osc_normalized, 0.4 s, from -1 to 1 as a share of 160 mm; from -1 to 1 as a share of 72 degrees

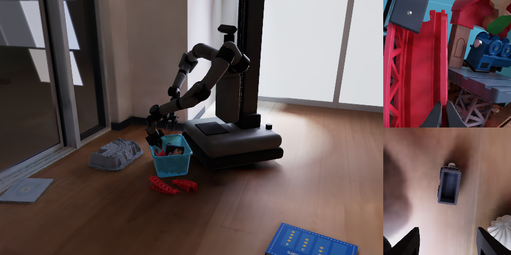R 326 -234 138, 16 22 -96, 78 -62 -1, 42. L 449 -1 123, -41 -22 -88, -90 -2 43, 3. Base. Camera 886 1774 908, -32 -89 -34, -94 34 0

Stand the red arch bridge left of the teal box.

[0.000, 0.000, 0.000, 0.000, 0.000, 0.000, 0.05, 0.021, 0.118, 0.100, 0.000, -0.005, 0.004, 1.00, 0.000, 0.000, 0.000]
